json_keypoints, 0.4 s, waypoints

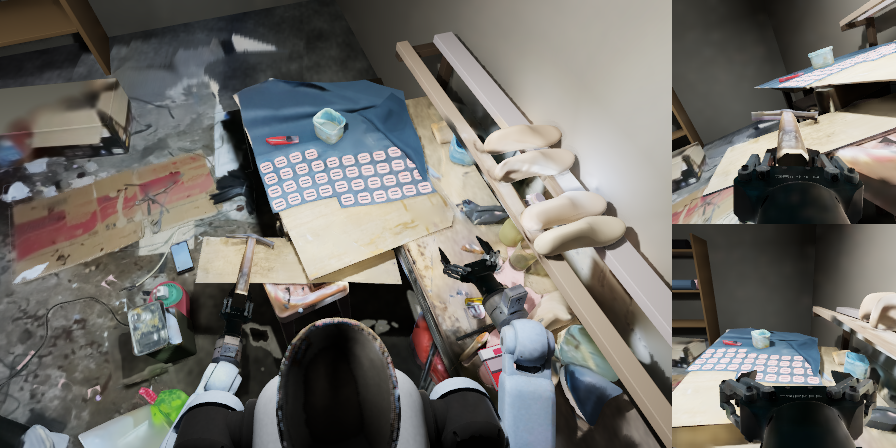R 420 -329 236, 94 25 -25, 26 -97 1, 103. L 426 277 -33, 97 -8 -23, -16 -93 -34, 40. Camera -25 4 1171, 48 -2 -88, -5 -100 0
{"right": {"points": [308.1, -358.7, 266.4, 404.4, -269.1, 235.9, 436.3, -388.3, 236.6]}, "left": {"points": [309.3, 286.3, -5.3, 421.0, 248.7, -43.0, 430.4, 304.5, -22.6]}}

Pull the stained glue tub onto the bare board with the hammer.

{"left": {"points": [309.8, 293.7, 10.4, 427.0, 281.0, -14.1, 429.8, 293.5, 1.3]}}
